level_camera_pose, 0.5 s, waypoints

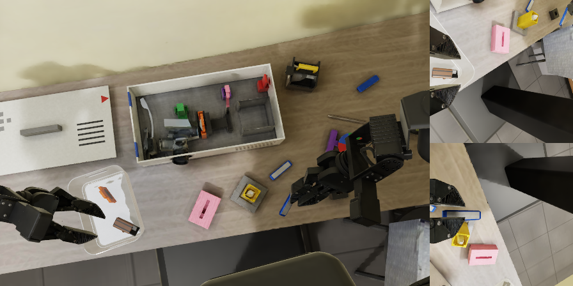R 179 830 18, -44 82 -37, -89 -34 30, 16. L -252 798 -39, 60 76 -24, -36 0 -93, 38. Camera 990, 0 99 17, 100 0 0
R545708255456582463411466530016 L437700240560576476464500407038

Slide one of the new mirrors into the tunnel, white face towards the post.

R536699256462592489411461476000 L437700240560576476464499407038
